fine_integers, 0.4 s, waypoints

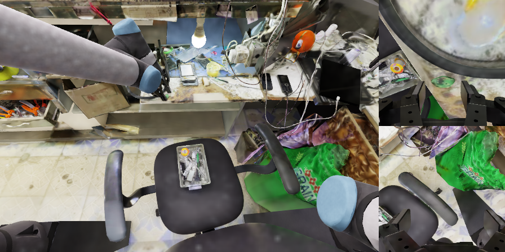R 325 -474 314, -3 -1 -100, -64 -76 2, 85. L 549 101 18, -14 -37 -92, 93 -37 0, 43. Camera 53 38 561, 51 -5 -86, -5 -100 3
32528,-47355,31438,29358,-10729,-437,8494,54874,10084,1780,23702,16148,-4923,4275

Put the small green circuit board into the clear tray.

32525,-47354,31433,29358,-10728,-439,8497,55020,10081,2173,23682,16127,-4904,8
